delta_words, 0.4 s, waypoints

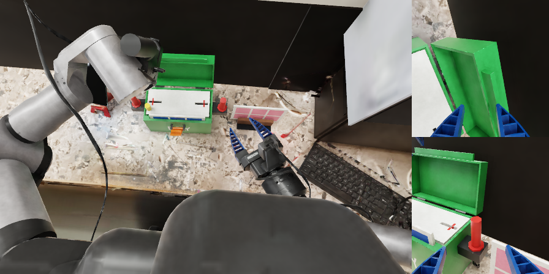R 102 728 223, -47 19 86, 88 0 47, 59. L -133 657 380, 9 86 50, 22 -51 83, 32. Camera 914, 0 97 26, 100 0 0

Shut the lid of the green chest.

R right 2 near 3 tipaway 0 open 1 L right 3 up 4 away 4 tipnear 1 ccw 3 tipright 1 open 1
